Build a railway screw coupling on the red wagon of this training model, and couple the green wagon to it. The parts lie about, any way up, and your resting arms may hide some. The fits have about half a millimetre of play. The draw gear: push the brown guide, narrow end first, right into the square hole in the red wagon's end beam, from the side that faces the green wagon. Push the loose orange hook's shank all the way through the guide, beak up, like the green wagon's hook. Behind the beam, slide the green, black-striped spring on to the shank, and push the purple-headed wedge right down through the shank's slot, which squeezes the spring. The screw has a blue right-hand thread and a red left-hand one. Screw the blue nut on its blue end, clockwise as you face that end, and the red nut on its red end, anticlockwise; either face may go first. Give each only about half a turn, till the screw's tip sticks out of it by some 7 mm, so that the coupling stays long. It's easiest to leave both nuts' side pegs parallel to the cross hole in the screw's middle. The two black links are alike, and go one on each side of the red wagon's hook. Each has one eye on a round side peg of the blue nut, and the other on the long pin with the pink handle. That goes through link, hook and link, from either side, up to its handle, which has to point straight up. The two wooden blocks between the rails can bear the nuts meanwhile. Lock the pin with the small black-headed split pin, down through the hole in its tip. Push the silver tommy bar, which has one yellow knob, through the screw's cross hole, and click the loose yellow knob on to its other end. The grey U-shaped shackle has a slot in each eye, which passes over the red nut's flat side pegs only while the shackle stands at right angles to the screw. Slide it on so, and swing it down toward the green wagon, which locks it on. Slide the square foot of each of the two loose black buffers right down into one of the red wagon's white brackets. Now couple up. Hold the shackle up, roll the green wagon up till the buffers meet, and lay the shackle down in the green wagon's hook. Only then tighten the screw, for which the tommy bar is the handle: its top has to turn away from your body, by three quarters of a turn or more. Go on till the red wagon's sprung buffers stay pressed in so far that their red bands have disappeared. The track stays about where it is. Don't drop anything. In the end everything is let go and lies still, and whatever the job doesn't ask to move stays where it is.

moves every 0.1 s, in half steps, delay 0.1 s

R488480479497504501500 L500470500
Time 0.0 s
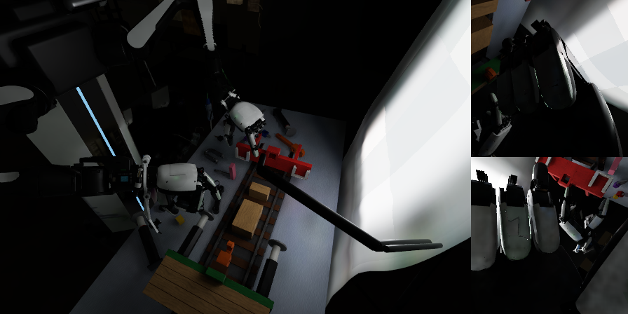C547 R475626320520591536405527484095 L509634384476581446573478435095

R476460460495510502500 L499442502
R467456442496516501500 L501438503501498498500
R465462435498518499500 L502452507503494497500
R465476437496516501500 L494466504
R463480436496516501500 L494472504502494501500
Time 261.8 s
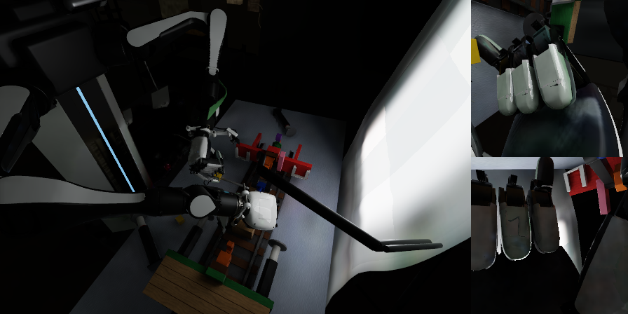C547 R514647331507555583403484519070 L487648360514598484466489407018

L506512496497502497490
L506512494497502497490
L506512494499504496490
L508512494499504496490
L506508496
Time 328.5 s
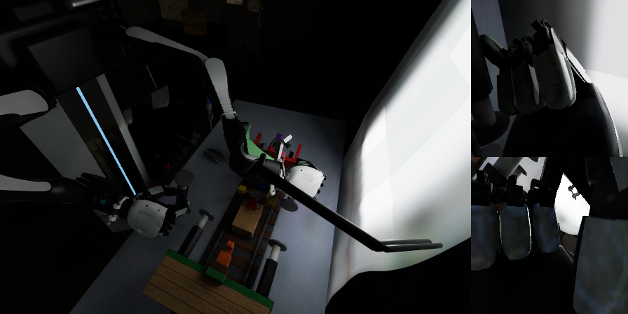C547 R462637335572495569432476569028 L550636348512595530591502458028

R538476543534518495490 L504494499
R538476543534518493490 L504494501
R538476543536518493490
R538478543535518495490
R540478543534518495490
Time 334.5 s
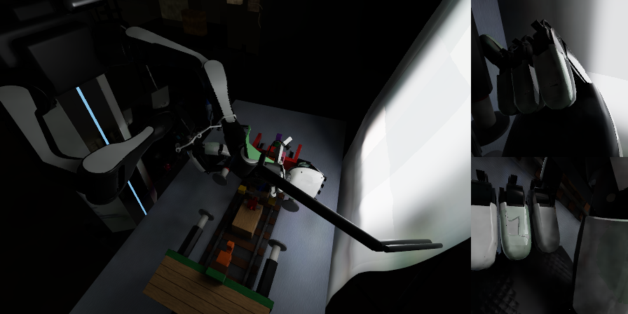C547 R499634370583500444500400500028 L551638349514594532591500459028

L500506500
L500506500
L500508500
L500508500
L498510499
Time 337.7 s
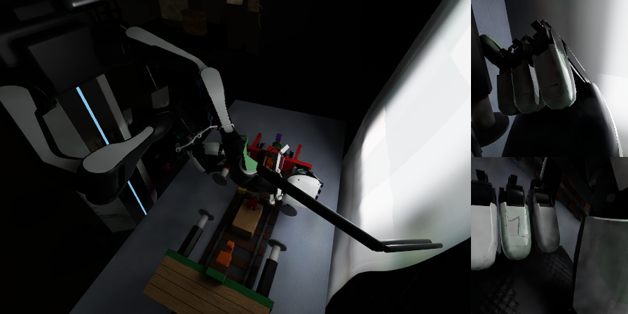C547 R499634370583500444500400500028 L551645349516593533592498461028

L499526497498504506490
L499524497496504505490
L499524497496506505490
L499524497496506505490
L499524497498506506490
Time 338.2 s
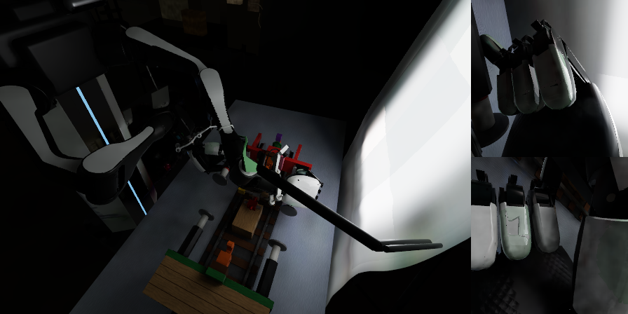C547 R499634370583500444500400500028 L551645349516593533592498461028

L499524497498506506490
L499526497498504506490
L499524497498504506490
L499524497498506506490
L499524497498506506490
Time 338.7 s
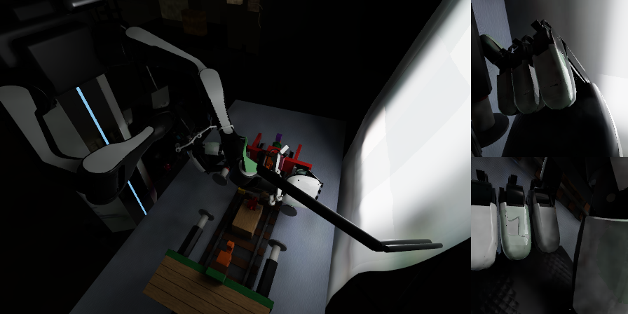C547 R499634370583500444500400500028 L551645349516593534592498461028

L499524497498506506490
L499524497496506505490
L499524497496506505490
L499524497498506506490
L499524497498506506490
L499524497498506506490
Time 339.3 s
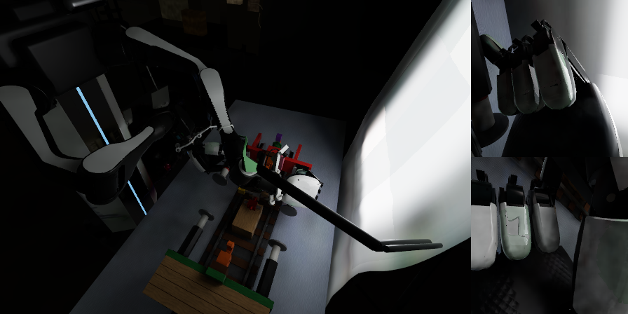C547 R499634370583500444500400500028 L551645349516593533592498461028

L501508498499502502490
L501492498500498500490
L501494498
L501496498
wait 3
L502496501497500501490
L502494501492500504490
L502502501495502502490
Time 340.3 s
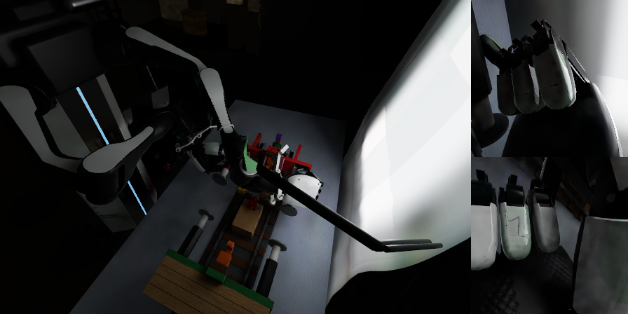C547 R499634370583500444500400500028 L551645349514594531593498462028

L502504501
L499506502
L500506500500500500490
L500508500
L500506500503500497490
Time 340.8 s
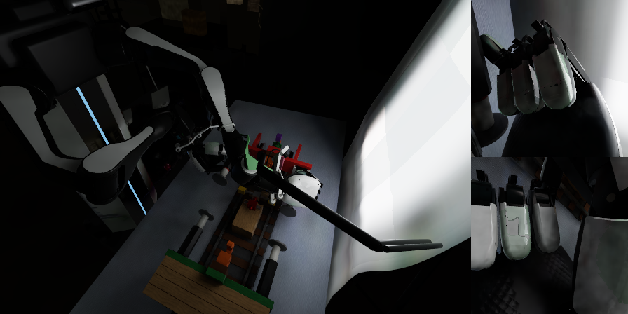C547 R499634370583500444500400500028 L551648349513595529592499462028

L500508500
L500508500
L501506498
L499504497
hold
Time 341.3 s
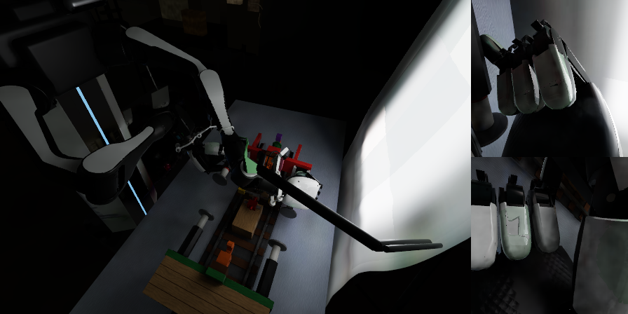C547 R499634370583500444500400500028 L551648349514594530592498462028

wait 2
L500500500500500500519
L502500501502500501519
L502500501500502500515
L499496502501500498509
L499496504503498499507
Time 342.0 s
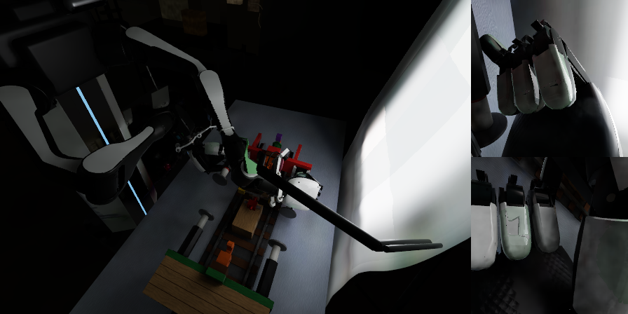C547 R499634370583500444500400500028 L551649348514594530592498461035

L501494504503498499506
L501494504503498499505
L499496502
L499498502
hold
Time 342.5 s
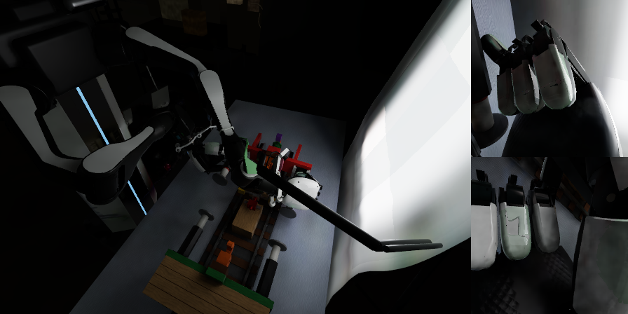C547 R499634370583500444500400500028 L551649349515594531592498461038

hold
L493478485
L485456469
L484426467495506507500
L483410475491510514500
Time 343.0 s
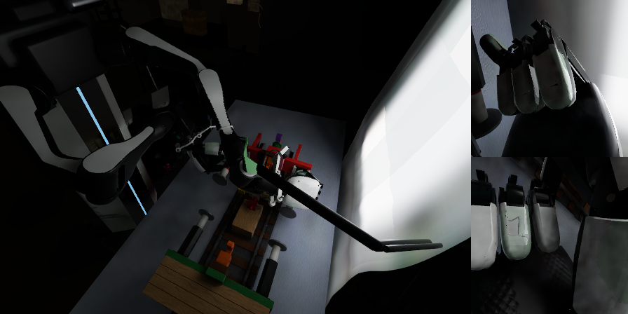C547 R499634370583500444500400500028 L549642345513594532592501460038

L481404500490514518500
L482402528492514516500
L475412553493512519500
L468422563493514519500
L464436574492514518500
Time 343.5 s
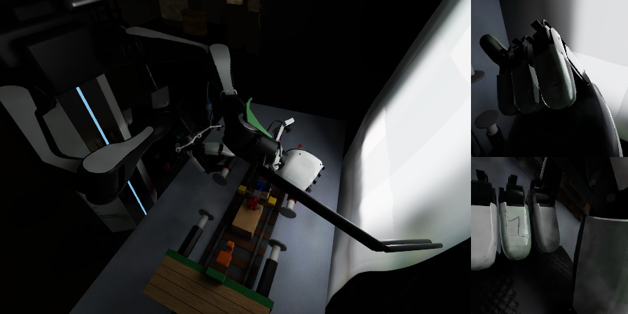C547 R499634370583500444500400500028 L543621348503597526585511448038

L461444584492514518500
L462460584494512517500
L466472579495510515500
L471478566495508513500
L469484565495506513500
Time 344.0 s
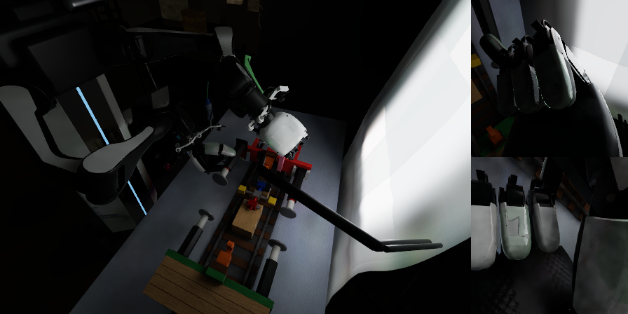C547 R499634370583500444500400500028 L533611364492597522575521438038

L466488569494508513500
L470492564494508511500
L470498568495508513500
L468502567495508513500
L468504561494506513500
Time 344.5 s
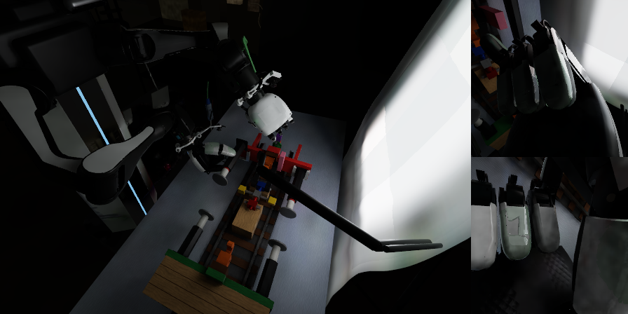C547 R499634370583500444500400500028 L524609379482596520566527430038

L482502540495502507500
L485506531496502505500
L484508528498506506500
L482510528497506508500
L487508525497502508500
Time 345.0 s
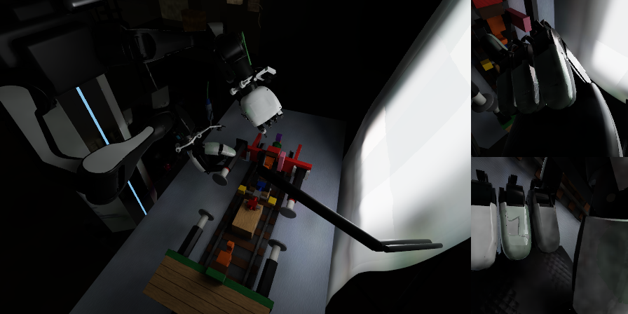C547 R499634370583500444500400500028 L519610387477595519560529426038

L491506520
L492506516497502503500
L491506514
L491504514499502504500
L493504514499502504500
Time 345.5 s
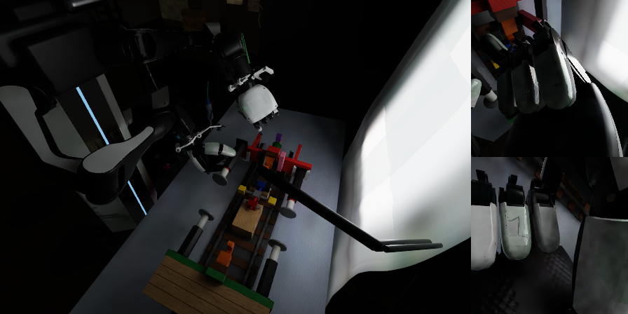C547 R499634370583500444500400500028 L517612391475595519558530424038

L494504511
L497502508
hold
hold
hold
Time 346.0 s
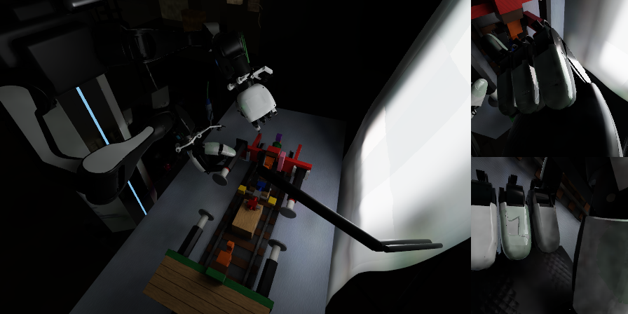C547 R499634370583500444500400500028 L516612393474595518557531424038

hold
R503504503
R506508508
R504510508
R503512510499500502490
R503512510
R503510510
R501510509497500501490
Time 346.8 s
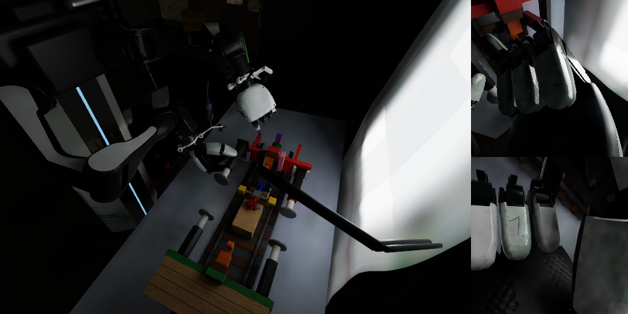C547 R500636371583500444500400500028 L516612393474595518557530424038

R501506504
R501504503
hold
hold
hold
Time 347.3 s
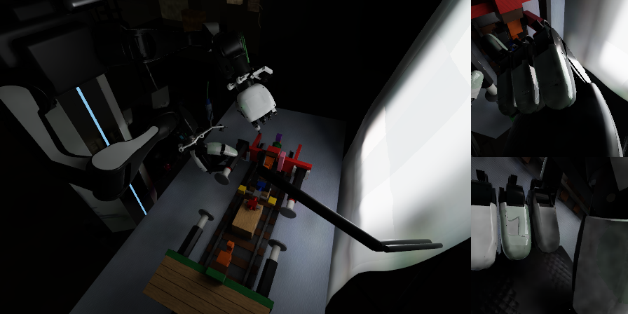C547 R500637372583500444501400501028 L516612393474595518557530424038

hold
R497506501501498498490
R497510503
R496512501
R498510499
R500508500
R500510500
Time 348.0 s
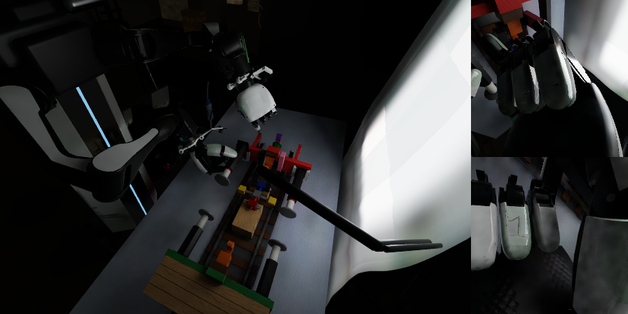C547 R500639372583499445499400501028 L516612393474595518557530424038

R501510498
R498510499
R498508499
R500508500
R500506500
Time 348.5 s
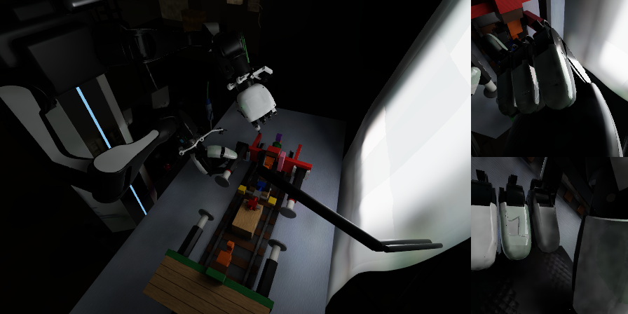C547 R500640372584499445499400501028 L516612393474595518557530424038

R500504500
hold
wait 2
R499500502497500501490
R499498502496500501490
R499504502
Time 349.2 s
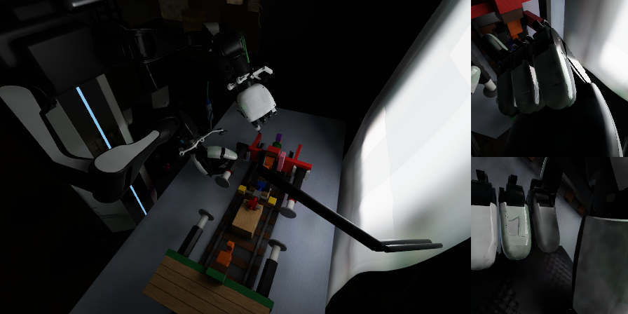C547 R500641372583499445500400501028 L516612393474595518557530424038

R500510500
R500514500
R500514500497500501490
R500516500
R500516500503500499490
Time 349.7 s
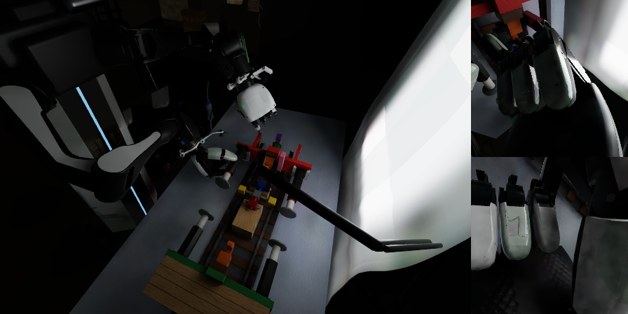C547 R500644372583498445500400503028 L516612393474595518557530424038

R498516499502500501490
R498516499497500501490
R500514500499500502490
R500516500502500501490
R500512500
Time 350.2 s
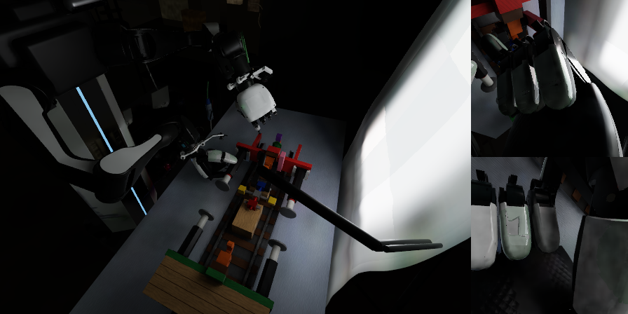C547 R500647372583499444500400502028 L516612393474595518557530424038

R498512499
R500512500
R500510500
R500506500
hold
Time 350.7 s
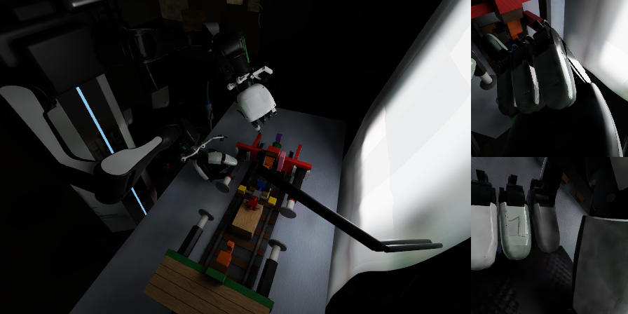C547 R500649372583499444499400501028 L516612393474595518557530424038

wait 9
R498502499
R498506499495500502490
R498506499
R497504501
R497504501
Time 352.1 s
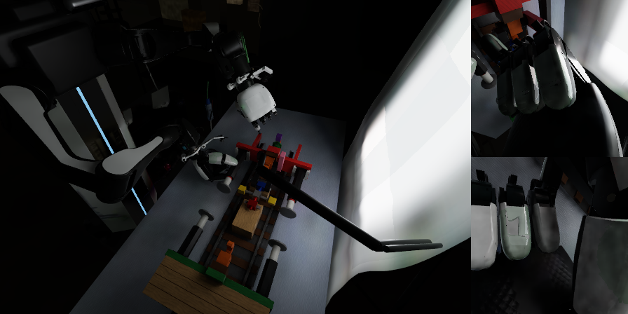C547 R500649372583497444499400503028 L516612393474595518557530424038

R497504501
R497504501
R498504499
R498504499
R497504501
R497504501
R498504499
R498504499
R497504501
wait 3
R496502501
R495500502499504502490
R493500502499506502490
R494500504497508501490
R495500502497504501490
R497502503500498500490
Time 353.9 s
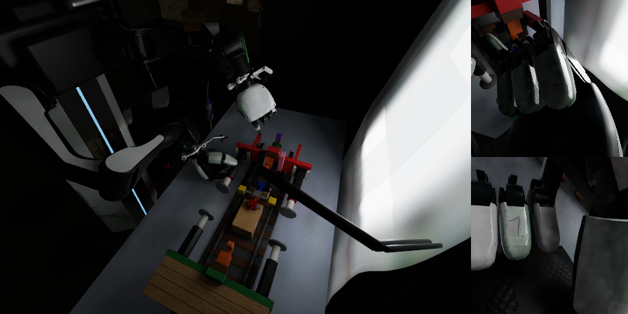C547 R500649372581498441500400504028 L516612393474595518557530424038

hold
hold
hold
R497500503
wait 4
R498500499500500500519
R498500499500500500519
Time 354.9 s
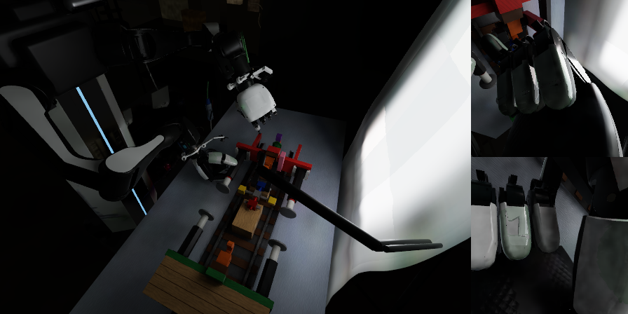C547 R500649372582497442500400505028 L516612393474595518557530424038

R500500500500500500515
R503498499500500500509
R503496499501502498506
R504494499501502498505
R504494499499500497505
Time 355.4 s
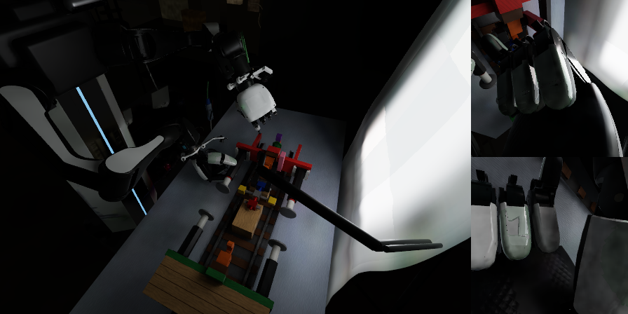C547 R499650372582498443501400504037 L516612393474595518557530424038

R504494499499500497505
R504496499501500498505
R504496501
R503496499
R502496501
R502496501
R502496501
hold
R473498510500500500527
R444498521500500500527
R453502520499496502521
R469500521511506506513
R483488513521520507509
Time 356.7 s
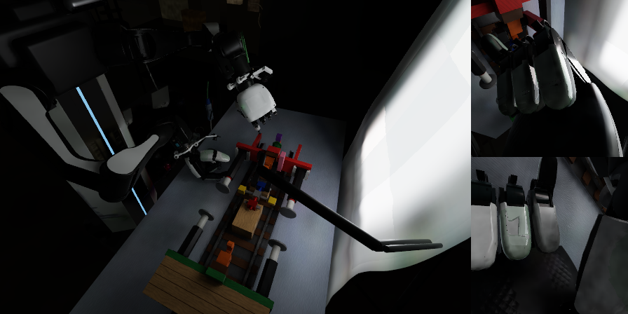C547 R491650375580502440503400501057 L516612393474595518557530424038

R490476516525522507507
R493472519526522505506
R495474521528522505505
R497476520526524505505
R498476523526524505505
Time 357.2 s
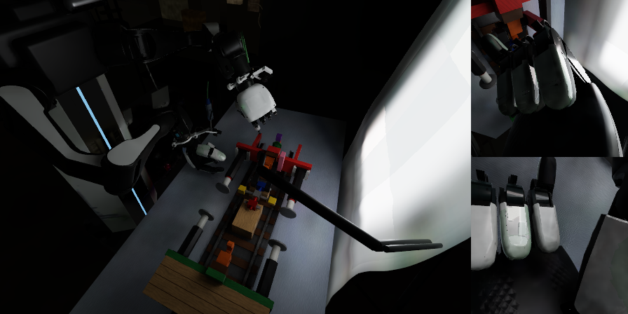C547 R489647376565519426507402480059 L516612393474595518557530424038

R497478527528522505505
R498478525528524505505
R500478523526524505505
R502480526526524505505
R499482527528524505500
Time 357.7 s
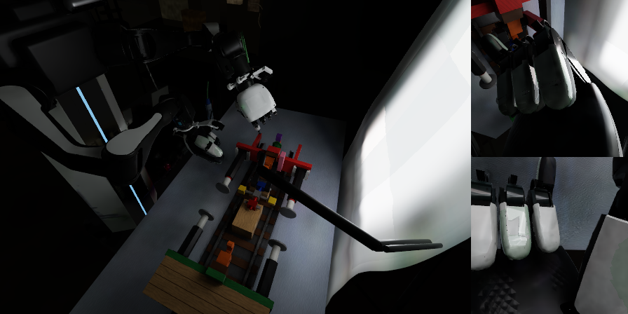C547 R486643382543543421505411454060 L516612393474595518557530424038

R501484528528524505500
R502486526526524505500
R504488527526524505500
R501490528527524507500
R502490526527526507500
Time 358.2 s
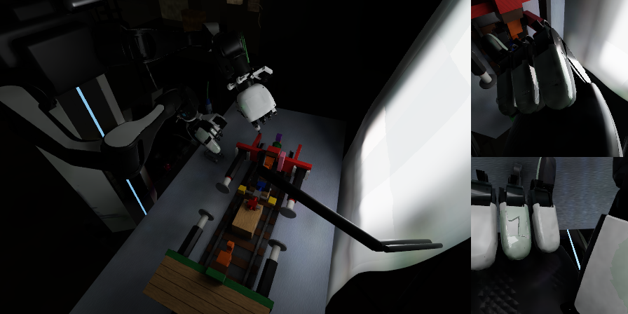C547 R485641388522564426498425434060 L516612393474595518557530424038

R505492523526526505500
R505494523526526505500
R502496524527524507500
R503498522527524507500
R504500520526526505500
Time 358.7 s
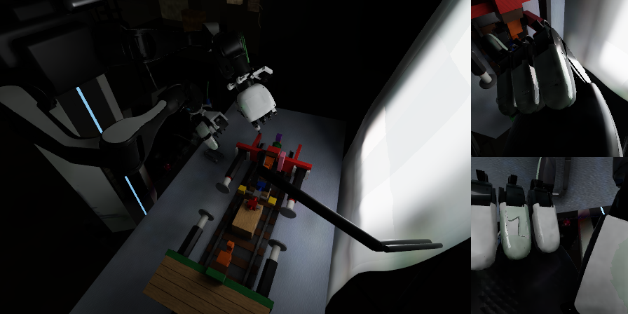C547 R484640395502581441487442420060 L516612393474595518557530424038

R505504516526526505500
R505508516525526507500
R506510515527526507500
R504512512525526507500
R501516509525526507500
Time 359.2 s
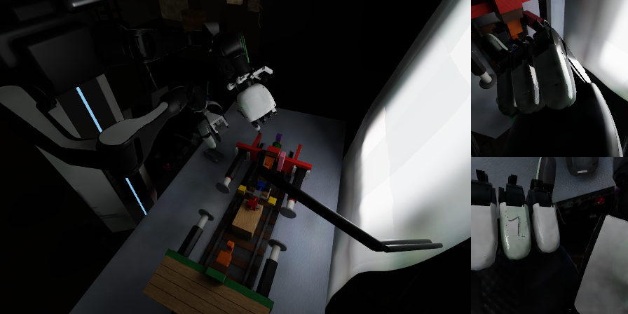C547 R484642400485592463470460413060 L516612393474595518557530424038

R501518509525524507500
R500522506527524507500
R501524504527524507500
R499526502525524508500
R498528499525526508500
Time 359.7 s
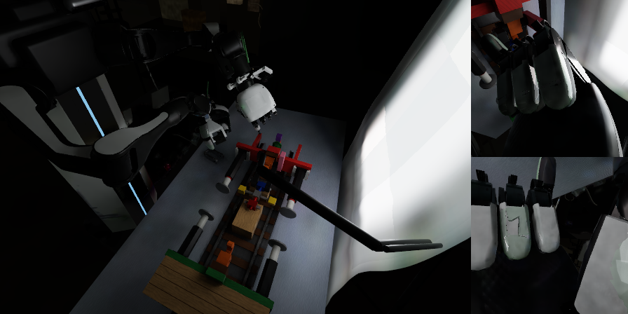C547 R484646402474596488454477414060 L516612393474595518557530424038

R499534497525524508500
R498534493521520505500
R499526491511512504500
R497522490
R498520495
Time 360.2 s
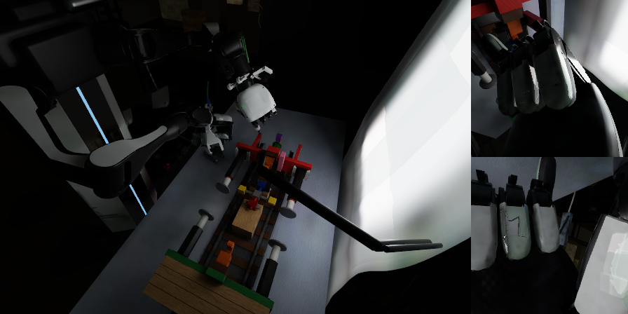C547 R484652402469595508441488420060 L516612393474595518557530424038

R499518497
R499520497
R501518498
R499518497
R498514499
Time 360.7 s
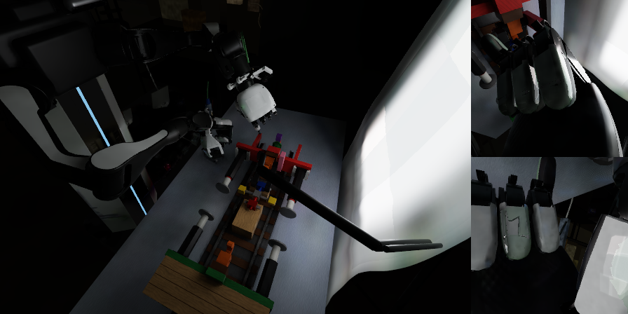C547 R483656402469595508442488420060 L516612393474595518557530424038

R500508500
hold
hold
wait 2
R498514499
R497524497
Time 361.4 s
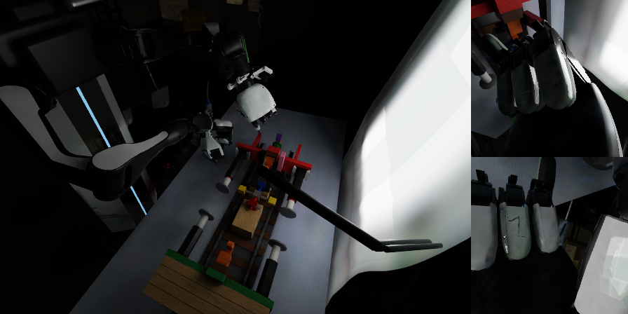C547 R484657402469595508442488420060 L516612393474595518557530424038

R495524496
R495520496
R498518499
R498518499503500499500
R498514499
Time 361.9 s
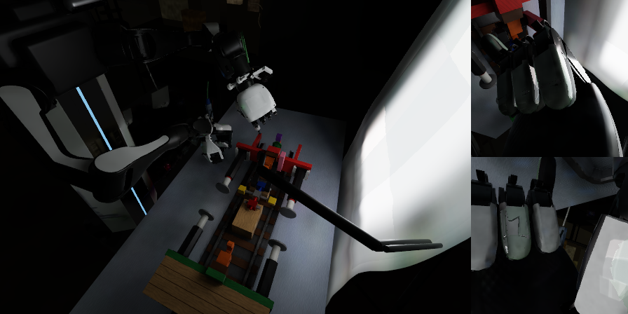C547 R483662401469595509442488420060 L516612393474595518557530424038

R497514497
R499516496
R499514496
R499510497499502502460
R498504499499500502460
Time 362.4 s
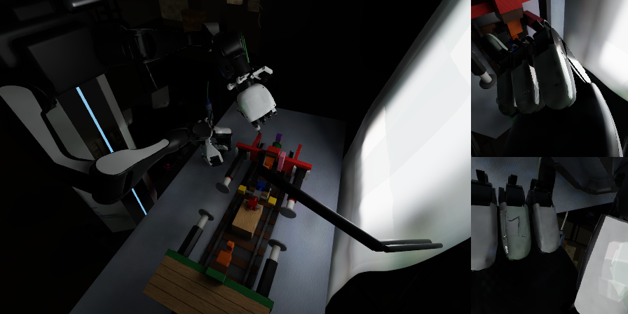C547 R483665401469595509441489420056 L516612393474595518557530424038

R498502499498500499460
R498502499500500500460
R500502500500500500460
R499502497500500500460
hold
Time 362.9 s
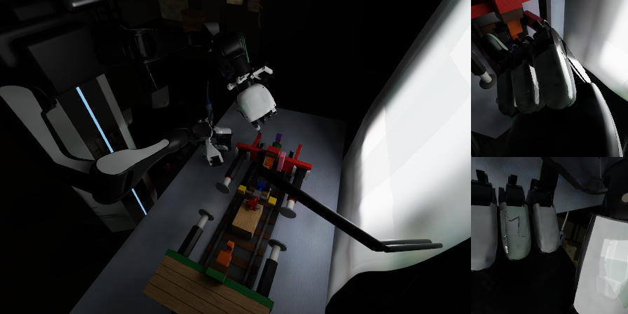C547 R483665401469595510441489420046 L516612393474595518557530424038

hold
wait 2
R498476499498500499490 L488492475494490506527
R497448497497498497490 L476482447487480513527
R500450500 L484484454491488507520
R505458493493496485490 L483480450490490505513
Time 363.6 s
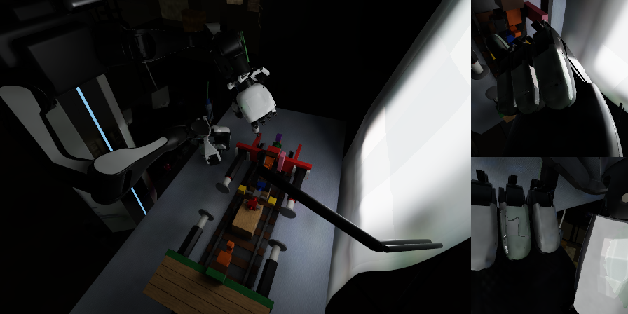C547 R481662400469595508442487420046 L513611387467594510562530427054

R500468483484494478490 L477478443489480509509
R493476485487494483490 L483480452492486506506
R489476488487494483490 L478478446490490505505
R491476482483494477490 L474474440489484509505
R491478484486494480490 L480476449491486507505
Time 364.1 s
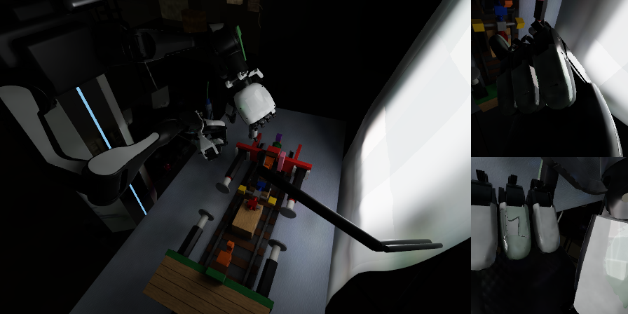C547 R481655396487599492443487419046 L507605374458590493572528436060

R486480485485492482490 L477476443489486507500
R490478480481492481490 L474474440489482509500
R491480482484494484490 L478476448492486506500
R492480480485494482490 L477476445489486507500
R494478475482492479490 L472476440487482508500
